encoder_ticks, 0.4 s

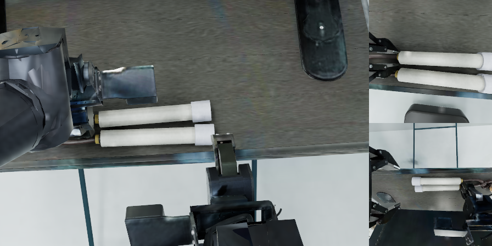R joints -35 -23 89 -110 21 84 7, 421 -58 117, 74 2 -67, 67 1 74, 69. L joints -63 9 -115 -36 31 24 -39, 538 151 16, 12 -4 -99, -99 -4 -12, 21. Camera 142 11 925, 39 -2 -92, -6 -100 0
1652,1785,3061,798,2289,3009,2124,69,1329,2153,741,1638,2398,2324,1607,21

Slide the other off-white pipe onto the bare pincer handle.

1652,1785,3061,798,2289,3009,2124,70,1325,2157,741,1632,2398,2327,1610,22
